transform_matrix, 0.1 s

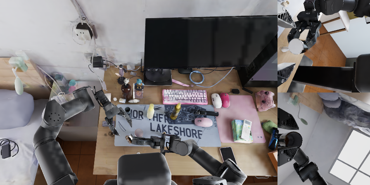R 281 40 193, 2 98 21, -46 -18 87, 38. L 325 78 224, -69 -55 -47, -57 81 -12, 76. Camera 38 7 1233, 46 0 -89, 1 -100 0
right matrix: -0.890 -0.455 0.023 0.281 0.116 -0.176 0.978 0.040 -0.441 0.873 0.209 0.193; gripper: 0.038
left matrix: -0.449 -0.572 -0.686 0.325 -0.190 0.812 -0.552 0.078 0.873 -0.118 -0.474 0.224; gripper: 0.076

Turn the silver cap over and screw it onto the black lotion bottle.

right matrix: -0.890 -0.455 0.023 0.281 0.116 -0.177 0.977 0.040 -0.441 0.873 0.210 0.193; gripper: 0.024
left matrix: -0.445 -0.570 -0.691 0.309 -0.188 0.814 -0.550 0.068 0.875 -0.115 -0.470 0.214; gripper: 0.075
